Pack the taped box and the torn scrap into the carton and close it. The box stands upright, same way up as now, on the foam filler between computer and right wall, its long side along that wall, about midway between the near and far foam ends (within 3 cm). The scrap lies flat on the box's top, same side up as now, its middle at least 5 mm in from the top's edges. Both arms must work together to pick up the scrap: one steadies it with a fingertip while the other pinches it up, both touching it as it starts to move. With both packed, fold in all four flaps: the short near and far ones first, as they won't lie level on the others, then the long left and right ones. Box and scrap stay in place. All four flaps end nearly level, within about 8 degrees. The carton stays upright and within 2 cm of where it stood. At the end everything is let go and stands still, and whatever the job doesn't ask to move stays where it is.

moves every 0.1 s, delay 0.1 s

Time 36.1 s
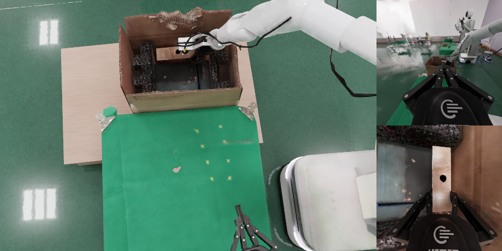C576 R500837411457588521493474596049e574702377 L528705254474510596597507525000e605697150

R505509504502500499490
R505507504
R504506504502499499490
R504506504
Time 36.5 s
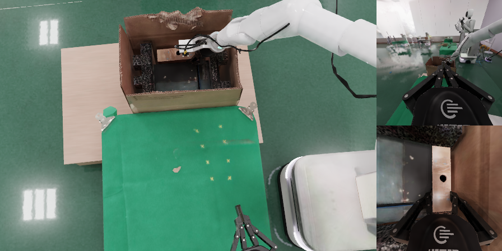C576 R500840411458588522494473596049e573705375 L528705254474510596597507525000e605697150

R504502504502500499516
R505499503501500499516
R503499502501498499513
R502501500
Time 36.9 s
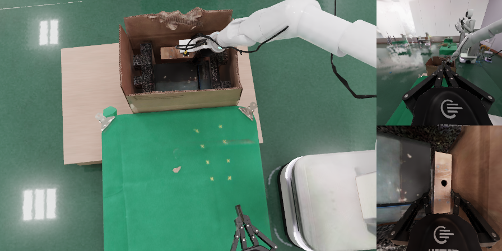C576 R501840412458587523493471596062e573705374 L528705254474510596597507525000e605697150

R504502500
R505502501
R504502501
R502501500
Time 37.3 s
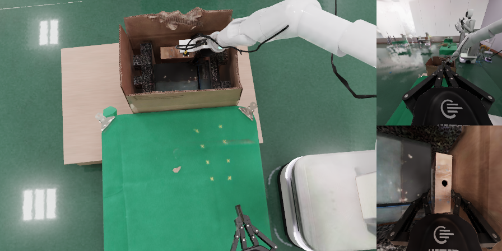C576 R501840412458588523493471596063e573705374 L528705254474510596597507525000e605697150

R503501500
R502501501
hold
hold
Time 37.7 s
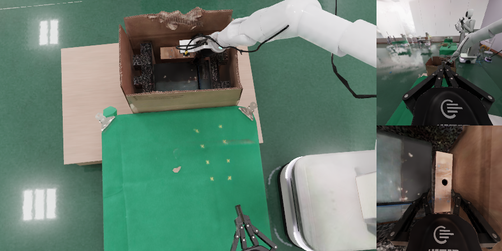C576 R501840412458588523493471596063e573705374 L528705254474510596597507525000e605697150

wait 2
L500500499e502500499
L500499496501499499500e505499498
L501497493502498498500e509498497
L502496489503497497500e512497496
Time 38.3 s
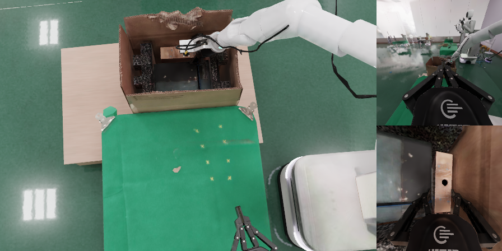C576 R501840412458588523493471596063e573706374 L528705253473509596596506526000e606697149

L501493485504496497500e515496495
L500492481504495496500e517494494
L500490478505494496500e519492493
L500488474505493495500e521489493
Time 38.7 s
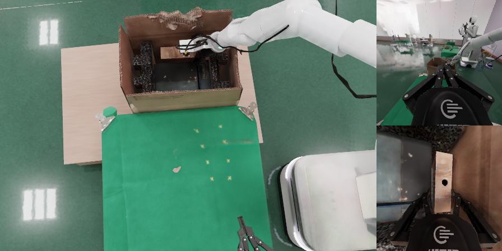C576 R501840412458588523493471596063e573706374 L529702246468505595595500532000e612695147

L499487471505492495500e522486493
L498484468506492495500e522482493
L497483466506491495500e521479493
L496481464505491495500e522475494
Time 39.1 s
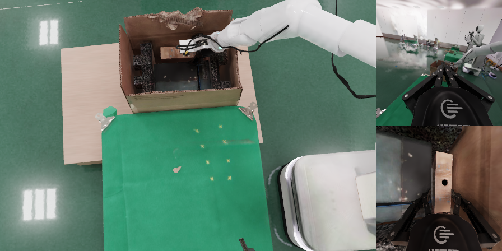C576 R501840412458588523493471596063e573706374 L528696234458500591590490542000e621688144

L495479463505491495500e519471495
L493477463504490496500e517468496
L491477464503490495500e515464497
L487474465503490496500e509461499
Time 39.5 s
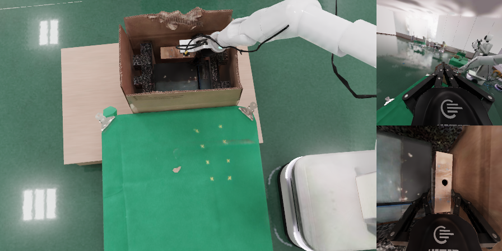C576 R501840412458588523493471596063e573706374 L525687219446498584583481553000e628677142

L483472467502491497500e503460501
L480470470502491497500e497459503
L477470476502492497500e490456505
L473471481501493497500e483457507
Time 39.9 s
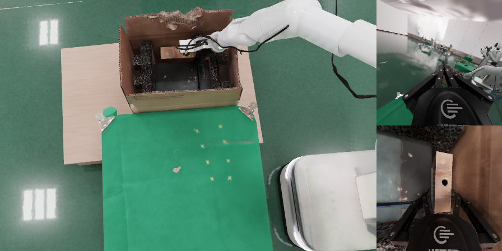C576 R501840412458588523493471596063e573706374 L518675206435498576574476563000e629660143

L468473489501494498500e476460510
L464475497501496498500e468463512
L460480504501497497500e461467515
L456484512502498498500e456472517
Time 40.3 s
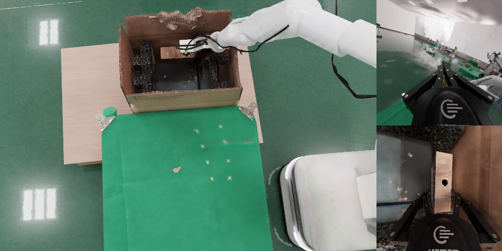C576 R501840412458588523493471596063e573706374 L504664202429499571568472568000e618645147

L453490519503499498500e450480520
L451498526504500497500e447487522
L450504534505500497500e445495525
L451513539506501496500e443503528
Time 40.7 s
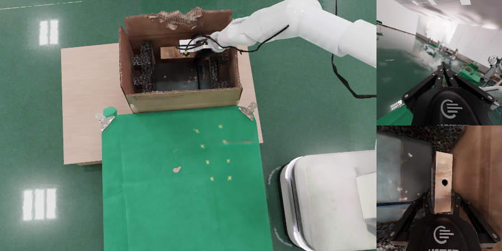C576 R501840412458588523493471596063e573706374 L484661211428498569566467567000e598638156

L452522543508501495500e443512530
L454529547509501495500e444521532
L457537549510500494500e447529534
L462545550511499493500e452536536
